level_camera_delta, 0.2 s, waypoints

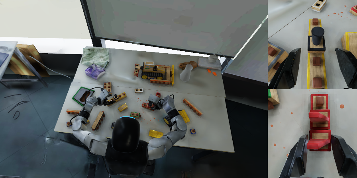R 138 1064 484, -45 87 19, 38 0 92, 31. L -151 1046 539, 73 52 44, 52 -1 -85, 51. Camera 1107, 0 86 51, 100 0 0

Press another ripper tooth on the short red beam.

R506507492498501500469 L500500500500500500499
